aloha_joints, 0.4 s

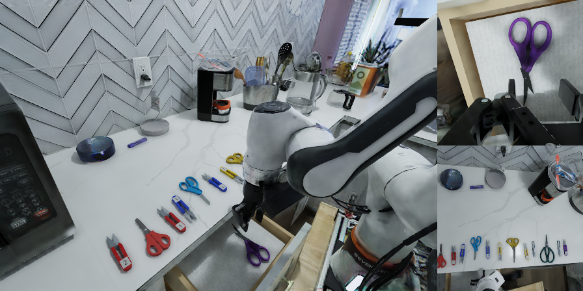R joints 27 -30 -3 -170 -1 141 42, 282 130 -18, -4 2 -100, 32 95 0, 53. Camera 152 512 478, 48 -70 -53, -81 -59 5
[0.463, -0.515, -0.058, -2.961, -0.021, 2.464, 0.740, 0.60]

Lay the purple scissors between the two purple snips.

[0.491, -0.305, -0.098, -2.966, 0.005, 2.653, 0.719, 0.60]
